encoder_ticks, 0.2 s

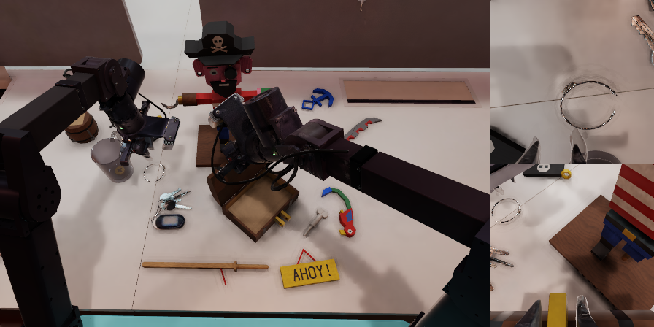R joints 41 99 79 -24 -4 -6, 363 24 150, 46 53 -71, 75 -66 -1, 22. L joints -8 120 103 -68 5 90, 418 232 64, 2 -10 -99, -99 13 -4, 21. Camera -21 -14 690, 54 2 -84, 2 -100 -1
2510,3175,2947,1779,2002,1979,22,1962,3413,3223,1271,2105,3070,21

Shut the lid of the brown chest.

2511,3175,2947,1784,2010,1981,11,1962,3413,3223,1271,2105,3070,20
